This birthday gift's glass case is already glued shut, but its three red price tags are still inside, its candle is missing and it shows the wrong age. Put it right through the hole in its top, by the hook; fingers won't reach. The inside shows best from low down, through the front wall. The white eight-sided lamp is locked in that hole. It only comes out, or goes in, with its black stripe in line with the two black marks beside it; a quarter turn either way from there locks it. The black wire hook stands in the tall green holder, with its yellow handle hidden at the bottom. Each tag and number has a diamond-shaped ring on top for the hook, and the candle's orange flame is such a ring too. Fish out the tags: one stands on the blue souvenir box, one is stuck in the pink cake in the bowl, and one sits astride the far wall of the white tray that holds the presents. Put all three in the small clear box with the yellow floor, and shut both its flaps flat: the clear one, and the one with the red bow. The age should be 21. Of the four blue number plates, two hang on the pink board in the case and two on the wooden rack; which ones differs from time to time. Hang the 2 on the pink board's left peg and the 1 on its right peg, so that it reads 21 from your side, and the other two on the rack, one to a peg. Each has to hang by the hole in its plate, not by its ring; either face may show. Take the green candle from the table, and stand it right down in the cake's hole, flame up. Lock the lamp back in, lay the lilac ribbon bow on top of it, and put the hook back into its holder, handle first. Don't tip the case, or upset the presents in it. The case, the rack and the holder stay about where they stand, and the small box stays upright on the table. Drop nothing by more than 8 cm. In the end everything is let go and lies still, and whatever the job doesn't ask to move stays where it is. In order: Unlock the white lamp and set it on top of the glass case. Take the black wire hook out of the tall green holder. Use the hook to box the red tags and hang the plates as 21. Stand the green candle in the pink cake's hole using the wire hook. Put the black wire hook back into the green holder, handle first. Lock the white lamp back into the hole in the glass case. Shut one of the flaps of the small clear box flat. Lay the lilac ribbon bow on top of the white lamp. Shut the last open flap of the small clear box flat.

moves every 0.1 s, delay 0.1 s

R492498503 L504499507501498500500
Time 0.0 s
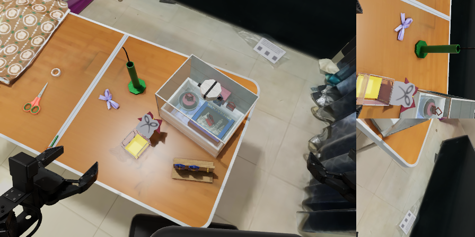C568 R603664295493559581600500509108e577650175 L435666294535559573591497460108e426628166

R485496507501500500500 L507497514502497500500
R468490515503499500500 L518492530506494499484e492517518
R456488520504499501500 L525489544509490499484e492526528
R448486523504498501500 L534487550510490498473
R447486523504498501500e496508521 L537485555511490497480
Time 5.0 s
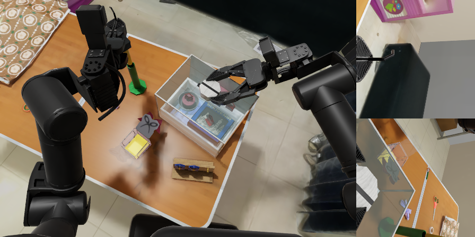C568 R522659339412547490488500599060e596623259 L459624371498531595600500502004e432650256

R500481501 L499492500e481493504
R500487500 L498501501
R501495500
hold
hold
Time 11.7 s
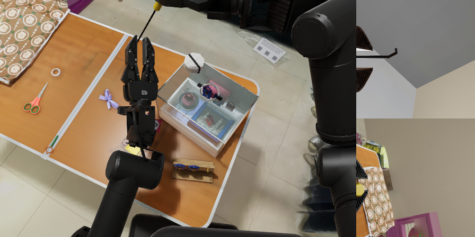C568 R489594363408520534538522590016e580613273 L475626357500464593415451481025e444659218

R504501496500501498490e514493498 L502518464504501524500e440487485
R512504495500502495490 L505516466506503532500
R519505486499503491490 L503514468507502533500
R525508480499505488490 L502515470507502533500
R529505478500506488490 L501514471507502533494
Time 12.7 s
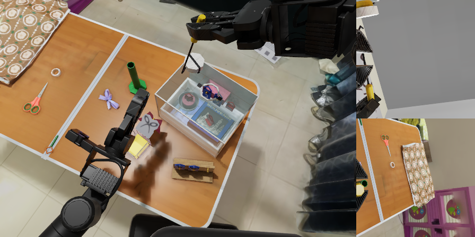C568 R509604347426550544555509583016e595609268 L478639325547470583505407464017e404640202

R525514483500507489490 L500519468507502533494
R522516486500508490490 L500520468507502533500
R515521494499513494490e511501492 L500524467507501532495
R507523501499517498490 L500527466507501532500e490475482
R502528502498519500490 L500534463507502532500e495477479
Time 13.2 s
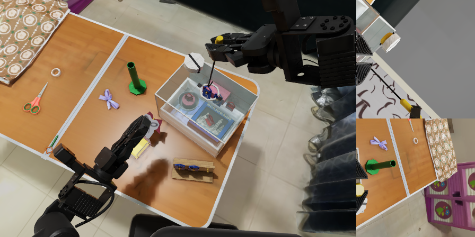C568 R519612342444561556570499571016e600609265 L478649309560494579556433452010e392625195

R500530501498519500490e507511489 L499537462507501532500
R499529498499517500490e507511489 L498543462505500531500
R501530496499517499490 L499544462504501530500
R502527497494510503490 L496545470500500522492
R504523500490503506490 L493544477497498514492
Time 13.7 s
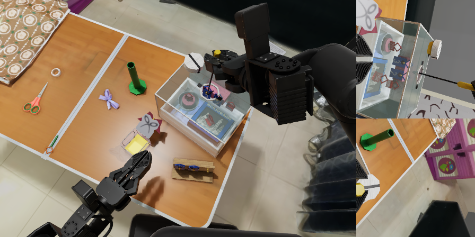C568 R521626342464562570590501544016e601616261 L478670291558520579582480446006e392616187

R513518512487502507490 L489547483495497510500e513506485
R512518517484500507490 L488548486493497506500e515510486
R510520517484499505490 L490538492494497504500
R504523514484498504490 L493527494496497503500
R501526507486498502490 L497513497
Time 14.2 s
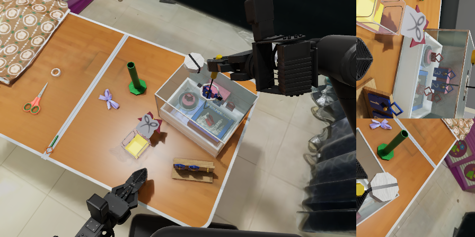C568 R524638347457574551588522541016e599614263 L473691284550535579586487451000e396618181

R499526503489498501490 L499505498
R498522498492498501490
R499518497494499501490e501494502
R499509498497499500490e504493501
R503503501
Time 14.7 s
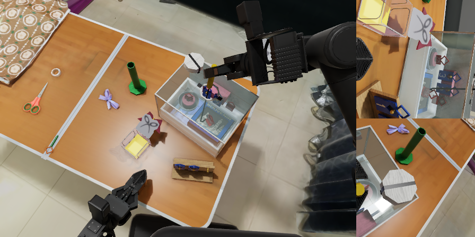C568 R523649347454581537586531540016e596611266 L473693283549536579587487452000e397619181

R502498502
R502499502
R501499501
R501499501
R501499501
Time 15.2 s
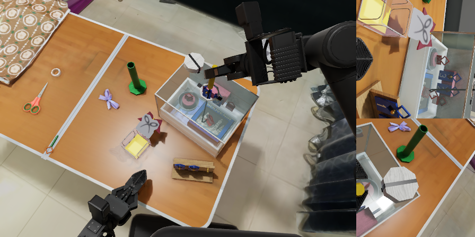C568 R523650347454581536586530540016e596610267 L473693283549536579587487452000e397619181

R501498501
R501498501
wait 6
R501500499501499499490
R501499499501498498490
R498497498503498496490
R497496499504498493490
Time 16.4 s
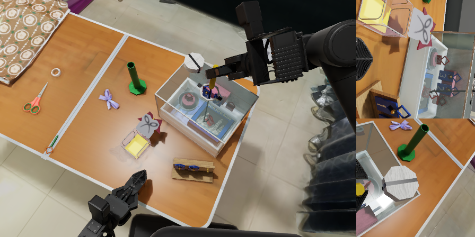C568 R524649347456582537587528542016e596609267 L473693283549536579587487452000e397619181

R495495498504498492490e501487505
R494493499504498492490e500484506
R498492503501499493490
R497490505498499496490
R497489510495499498490
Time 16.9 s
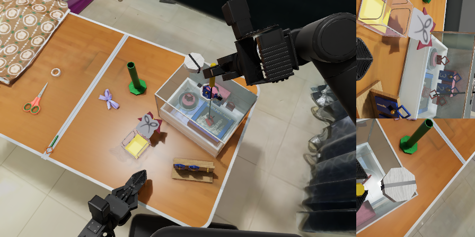C568 R522647347465585539588515544016e595603270 L473693283549536579587487452000e397619181

R498489513493499500490
R498491512494499500490e485469513
R499493510495499500490e489470510
R501496506
R501497503
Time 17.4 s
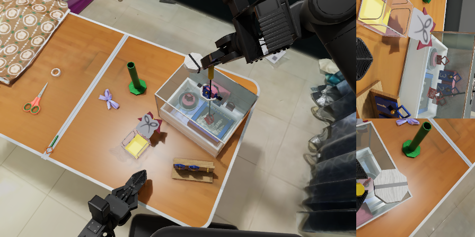C568 R521643351465589529587520545016e588592276 L473693283549536579587487452000e397619181

hold
hold
hold
hold
hold
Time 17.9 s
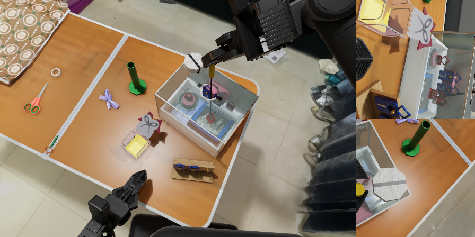C568 R522643352465589529587519545016e588590276 L473693283549536579587487452000e397619181

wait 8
R499497499502498501490
R498494498504496502490
R497490495508492504490
R496487493510490505490e528503486
R497485489512490505490e534503481
R501484488515490504490
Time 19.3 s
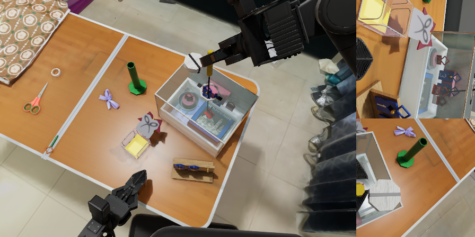C568 R519638350456582535580518557016e595592272 L473693283549536579587487452000e397619181

R500487484515490504490
R499489482515490504490
R498488481515490504490
R500487482514491503490
R501479487510493502490
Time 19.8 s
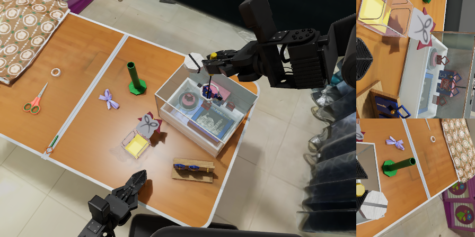C568 R519629343442567547567505574016e611597261 L473693283549536579587487452000e397619181

R501471491507495502490
R501458497504498501490
R501453500
R499450503
R498454502501501501490
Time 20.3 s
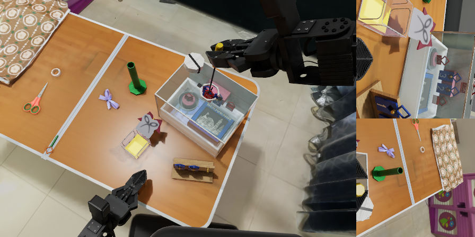C568 R519613339438562548562501578016e614592259 L473693283549536579587487452000e397619181

R490465498500501503490
R483475495499500504490
R474489491496500505490
R468496489494500507490
R463503486493500507490
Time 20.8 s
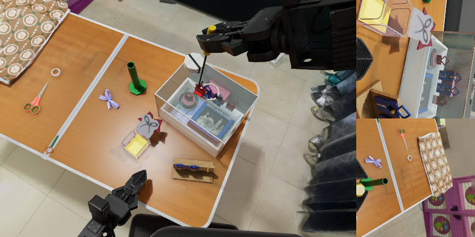C568 R511600336434560546562509578016e609586263 L473693283549536579587487452000e397619181

R463506486493500507490
R462511485494500507490
R463515484495500506490
R463526482495499504490
R464534483497499503490
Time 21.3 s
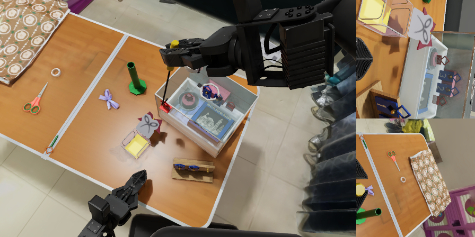C568 R492604329428556541561524575016e603592268 L473693283549536579587487452000e397619181

R465541483
R467545482
R472544482
R477541483e485534497
R484535487e488530495
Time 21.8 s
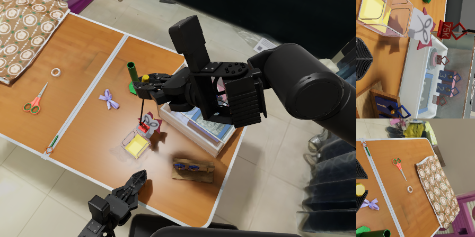C568 R477623322427556540561525575016e596606268 L473693283549536579587487452000e397619181

R488530488
R494520492
R496514493
R498506497
R499503498
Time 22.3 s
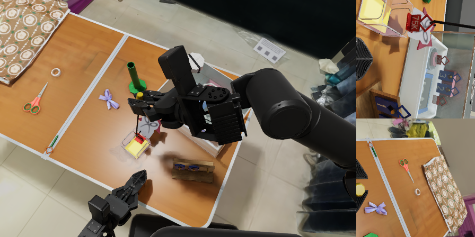C568 R473634318427556539560526575016e594615266 L473693283549536579587487452000e397619181

hold
hold
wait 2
R499502499
R500504499
R500511499
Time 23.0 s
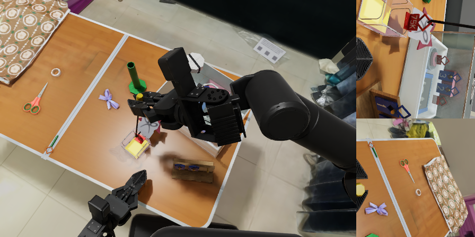C568 R473635318427556539560526575016e594616266 L473693283549536579587487452000e397619181

R501517499
R501523499
R501526499
R501524498
R502522499
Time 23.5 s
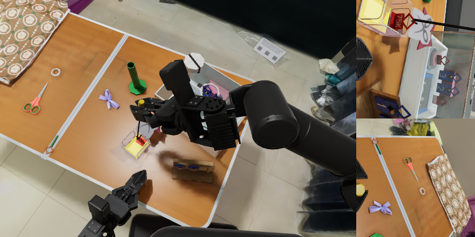C568 R473644318427555539560526576016e594620263 L473693283549536579587487452000e397619181

R501514500
R502510500
R501508500
R501511500
R501513500e497509495
